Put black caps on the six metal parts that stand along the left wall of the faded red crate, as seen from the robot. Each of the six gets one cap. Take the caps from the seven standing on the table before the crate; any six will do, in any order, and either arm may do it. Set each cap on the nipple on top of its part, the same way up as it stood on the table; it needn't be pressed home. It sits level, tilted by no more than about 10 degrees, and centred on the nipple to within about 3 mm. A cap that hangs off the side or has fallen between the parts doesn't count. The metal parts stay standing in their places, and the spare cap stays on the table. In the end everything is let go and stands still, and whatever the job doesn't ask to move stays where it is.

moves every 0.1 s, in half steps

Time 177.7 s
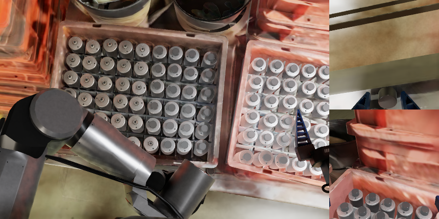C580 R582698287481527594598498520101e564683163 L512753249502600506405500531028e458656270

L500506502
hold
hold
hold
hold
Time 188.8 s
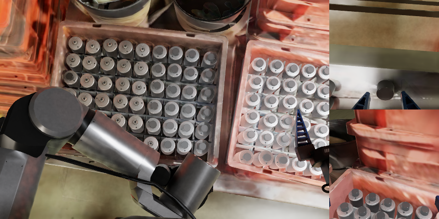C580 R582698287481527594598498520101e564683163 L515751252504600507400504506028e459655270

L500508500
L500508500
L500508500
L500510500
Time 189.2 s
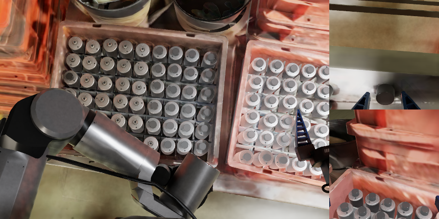C580 R582698287481527594598498520101e564683163 L515753253504600507400504506028e459656270

L500510500
L500506500
hold
hold
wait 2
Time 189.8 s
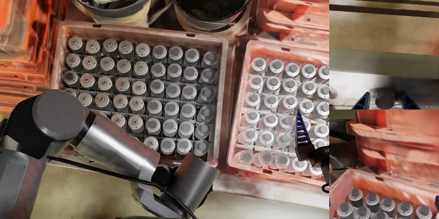C580 R582698287481527594598498520101e564683163 L515754253504600507400504506028e459656269

L500500500500500500472
L500500500500500500472
L500500500500500500485
L500500500500500500486
L500500500500500500486
hold
L500468498
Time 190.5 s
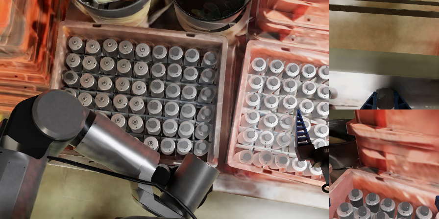C580 R582698287481527594598498520101e564683163 L515753252504600506400504506014e458655270

L500436498
L482412504500484500490
L460402505500468502490e476422530
L452398505502464501490e474408529
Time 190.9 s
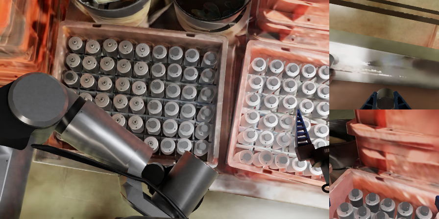C580 R582698287481527594598498520101e564683163 L511738251502600505400502493014e456647274

L455396509504466499490
L459408535502466500490
L461420561500466500490e447410511
L478454544502478500490e470432505
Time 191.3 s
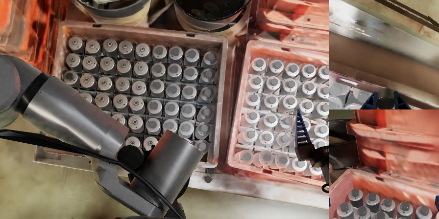C580 R582698287481527594598498520101e564683163 L501718258500600506406502467014e447630277

L494482518504494499490
hold
hold
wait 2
L498502511500496500490e496500501
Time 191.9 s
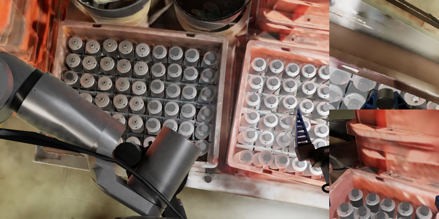C580 R582698287481527594598498520101e564683163 L501717260500600507406503465014e445627277

L493506539498486500490e482504500
L482514578498474500490e463508501
L465520611498460500490e448510498
L440526636496452501490e437512495
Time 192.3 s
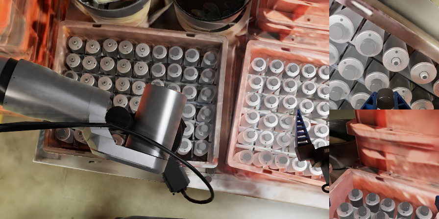C580 R582698287481527594598498520101e564683163 L497719274499600506413502450014e439628277

L410530649496446499490e428512491
L380530652498442500490e424512485
L355528642500444502490e428512482
L344522622502450501490e433508479
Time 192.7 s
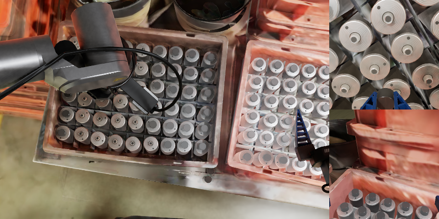C580 R582698287481527594598498520101e564683163 L470725308497600504442502418014e423631274

L348516596504456501490e442506479
L374512567504466501490e457504484
L420508536502480501490e477504489
L470504511500492502490e493502496
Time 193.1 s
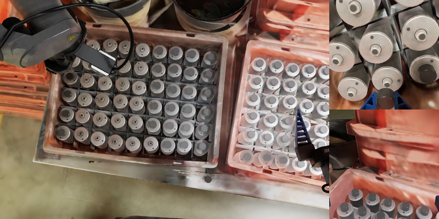C580 R582698287481527594598498520101e564683163 L449727320495600507460504408014e415631271

L496502501
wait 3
L500504498
L500508498
L500512498
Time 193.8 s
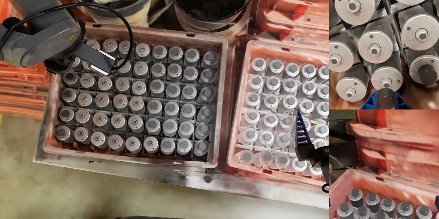C580 R582698287481527594598498520101e564683163 L449728320495600506461504408014e415632271

L498512500
L498510500
L498510500
L498512500
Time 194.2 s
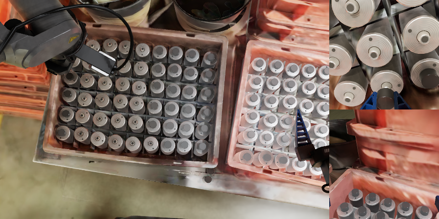C580 R582698287481527594598498520101e564683163 L449730320495600506461504408014e416633271

L498512500
L500512500
L500510500
L498510499
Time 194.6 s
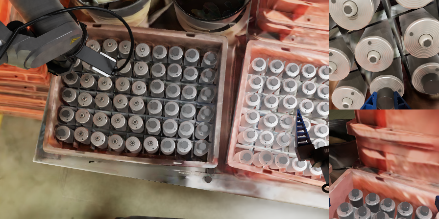C580 R582698287481527594598498520101e564683163 L449732320495600506461504408014e416634271

L498512500
L498510500
L500504498
hold
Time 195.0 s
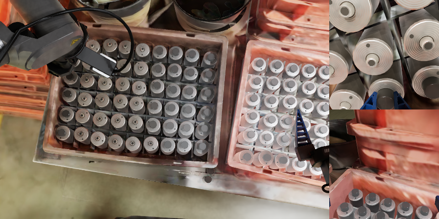C580 R582698287481527594598498520101e564683163 L449733320495600506460504408014e416635271

hold
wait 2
L498502500500500500514
L498502500500500500509
L498500500500500500506
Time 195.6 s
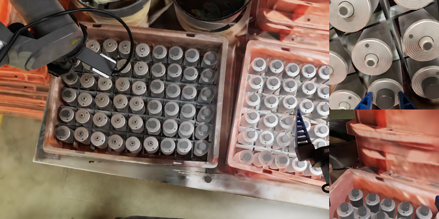C580 R582698287481527594598498520101e564683163 L449733320495600506460504408023e416634271

hold
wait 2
L502470500
L503440497
L529424477500516500500
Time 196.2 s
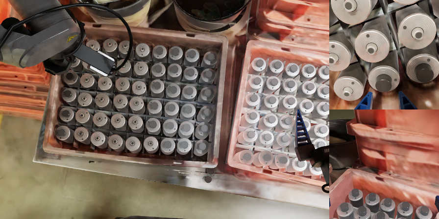C580 R582698287481527594598498520101e564683163 L449726319495600506458503409023e415631271

L552424452500532500500
L540456468500522500500
L511484493
hold
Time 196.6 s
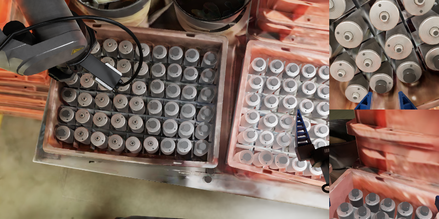C580 R582698287481527594598498520101e564683163 L455718314496600506448503415023e413625270

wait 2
L520504491500506500500e509502504
L569514463498520500500e532512515
L632524423496542501500e566524527
L675526382496558499500e594530531
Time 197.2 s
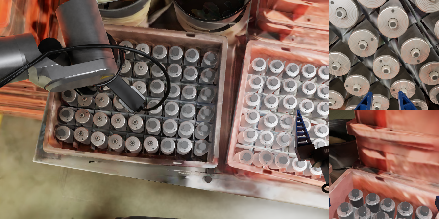C580 R582698287481527594598498520101e564683163 L473722303496600506432501427023e423629274

L691520345497568497500e613534526
L681512321499572494500e622536518
L656502310500570490500e621534506
L622496321501562487500e608528497
